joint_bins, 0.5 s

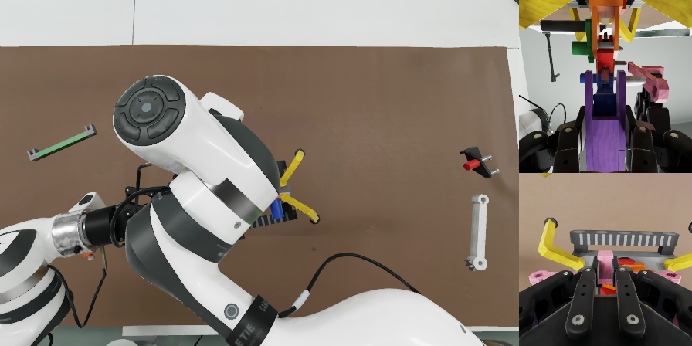R joints 34 38 12 -61 -8 98 34, 538 90 179, -1 -1 -100, 22 -98 1, 18. L joints -9 -5 5 -150 -97 100 -34, 448 169 195, 21 -98 -6, 98 21 0, 38. Camera 462 0 748, 11 0 -99, 0 -100 0

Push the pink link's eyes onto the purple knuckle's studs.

128 128 128 127 128 128 128 1 128 128 128 128 128 128 128 1
